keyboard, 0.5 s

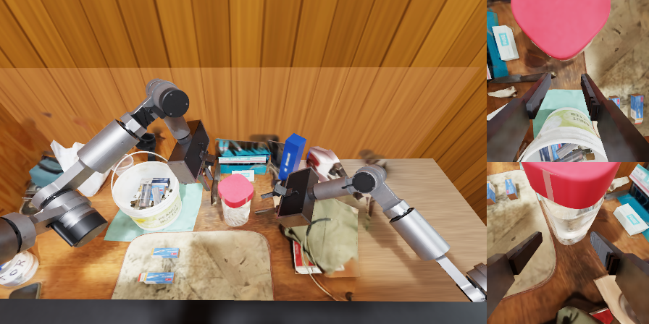R 63 619 385, -68 70 24, 33 -1 94, 56. L -101 560 425, 24 97 -4, -13 -1 -99, 35. Base. Head 0 48. Camera 760, 1 74 67, 100 -1 0

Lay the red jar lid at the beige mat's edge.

R> a2 r28 w23 k1 q11 l4 x21 L> d1 f26 s1 B 0 0 0.3
